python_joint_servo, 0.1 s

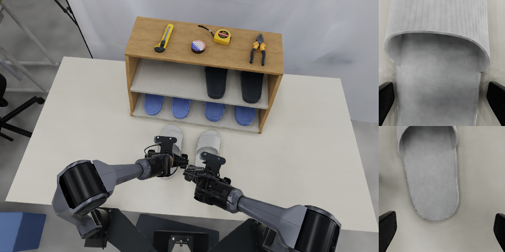R joints 58 91 -49 -25 52 95, 175 -78 93, 34 -10 -93, -27 -96 0, 99. L joints -55 105 -46 40 27 -85, 257 76 18, 39 -1 -92, -2 -100 0, 98. Camera 2 -4 893, 42 1 -91, 8 -100 3
right.servo_j([1.014, 1.580, -0.855, -0.429, 0.907, 1.667])
right.gripper.move(0.099)
left.servo_j([-0.954, 1.832, -0.797, 0.700, 0.474, -1.479])
left.gripper.move(0.098)

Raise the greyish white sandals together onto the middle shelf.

right.servo_j([1.072, 1.550, -0.824, -0.484, 0.876, 1.663])
left.servo_j([-0.968, 1.842, -0.791, 0.777, 0.462, -1.547])
left.gripper.move(0.099)
